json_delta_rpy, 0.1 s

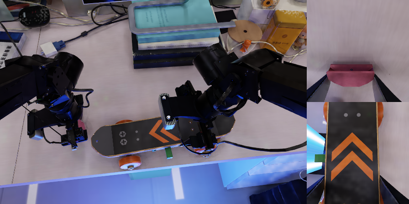R 298 -71 73, -3 50 -87, 100 9 1, 80. L 347 183 20, -1 -3 -100, 99 15 -2, 62. Camera 77 17 605, 49 -5 -87, -11 -99 0

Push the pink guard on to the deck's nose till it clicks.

{"right": {"grip": 0.45}, "left": {"position": {"x": -4.0, "y": 1.2, "z": 20.7}, "rotation": {"roll": 1.5, "pitch": 0.1, "yaw": -1.2}, "grip": 0.23}}
